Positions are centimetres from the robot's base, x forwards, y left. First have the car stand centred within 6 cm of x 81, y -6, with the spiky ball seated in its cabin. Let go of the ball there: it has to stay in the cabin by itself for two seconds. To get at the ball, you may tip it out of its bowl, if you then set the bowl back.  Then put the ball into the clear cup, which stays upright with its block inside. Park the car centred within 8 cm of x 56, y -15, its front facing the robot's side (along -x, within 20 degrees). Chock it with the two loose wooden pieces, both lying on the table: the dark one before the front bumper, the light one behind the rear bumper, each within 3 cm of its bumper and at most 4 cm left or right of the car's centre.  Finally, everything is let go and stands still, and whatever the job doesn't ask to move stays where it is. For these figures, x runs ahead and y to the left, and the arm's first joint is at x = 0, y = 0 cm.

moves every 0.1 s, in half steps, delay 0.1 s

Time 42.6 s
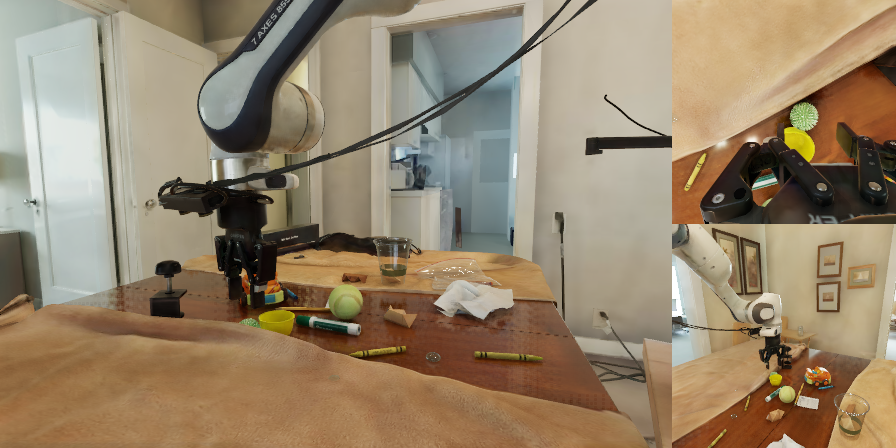C507 R463549395500600499429501570061e556424347

R498502504
R497502502
R497502502
R497502502
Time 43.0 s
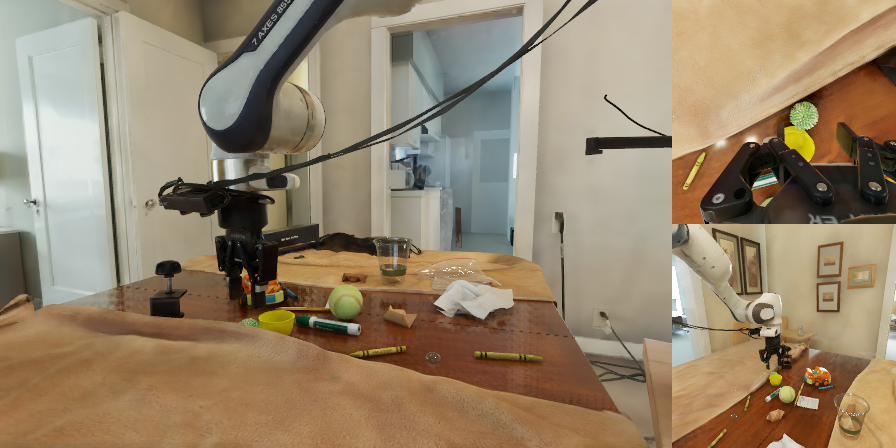C507 R464549395500600499428500569061e556425347

R497502502
R497502502
R497502502
R498516501
R500532500
R500542500
R500548500
R500536500
R499532498
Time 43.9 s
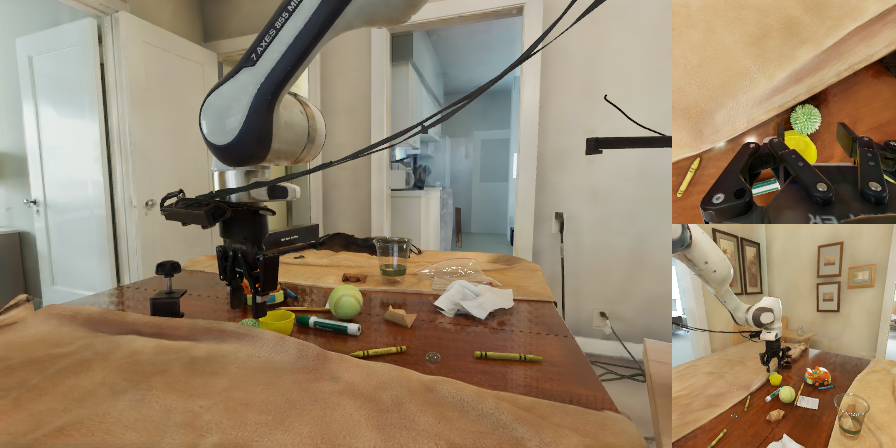C507 R464554395500600500428500570061e554426348

R496526498
R496524498
R495518496
R495518496
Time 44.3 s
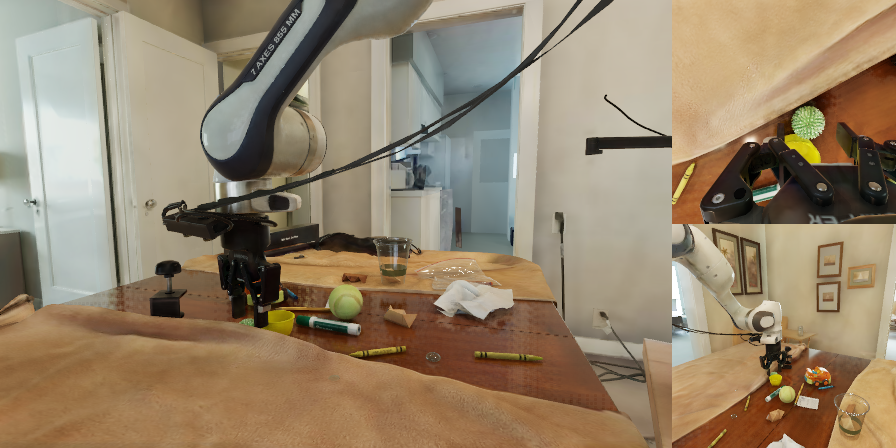C507 R464557396500600500428500570061e553428348

R495520496
R495522496
R494522494
R492518495
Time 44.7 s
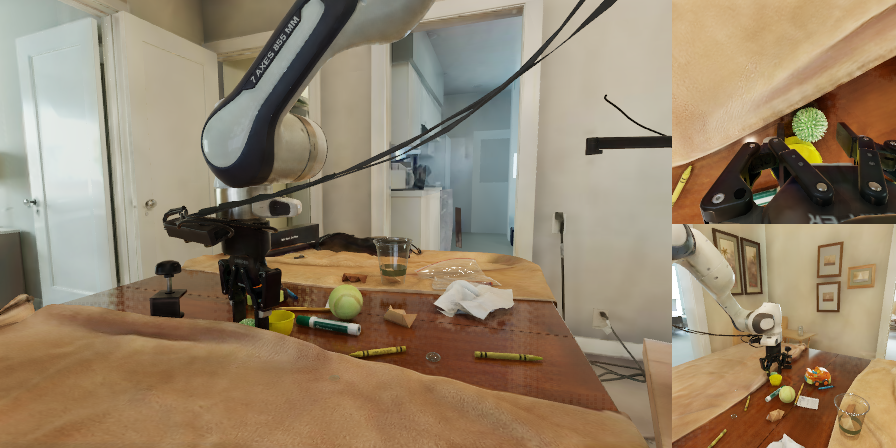C507 R465559396500600500428500570061e553429348

R492512495
R492508495
R492504495
R492504495
